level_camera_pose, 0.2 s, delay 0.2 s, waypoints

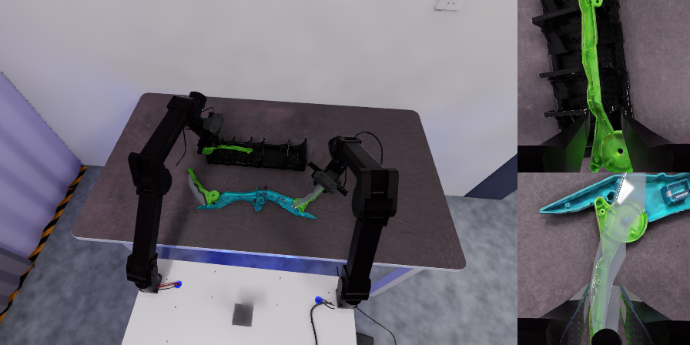R 226 879 525, -30 95 -10, -72 -15 68, 25. L -164 807 697, 37 91 16, -21 25 -94, 29. Camera 941, 0 82 57, 100 0 0
R557720381470595490428485568025 L459702424537591516479525406029

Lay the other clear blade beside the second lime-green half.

R564722385473595488421485559012 L461703427535591523487529405029
